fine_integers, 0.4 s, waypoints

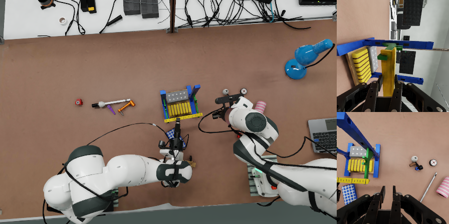R 354 -211 247, 25 4 -97, 15 -99 0, 22. L 331 10 161, 97 -16 -17, 17 2 98, 33. Camera 237 72 1203, 14 -1 -99, -7 -100 0
35387,-21072,24725,-30865,-2359,-3969,2222,33093,979,16099,13827,12254,9821,3292

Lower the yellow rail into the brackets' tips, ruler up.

35348,-21112,24693,-30887,-2338,-3972,2246,33037,958,15934,13879,12376,9806,5624
